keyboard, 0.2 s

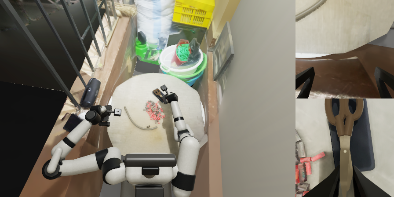R 169 1202 722, -28 87 40, 84 2 54, 18. L -229 1020 453, 17 99 0, 0 0 -100, 86. Camera 1242, 2 86 52, 100 -3 0

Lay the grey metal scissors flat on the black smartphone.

R> a2 f8 w3 e2 x18
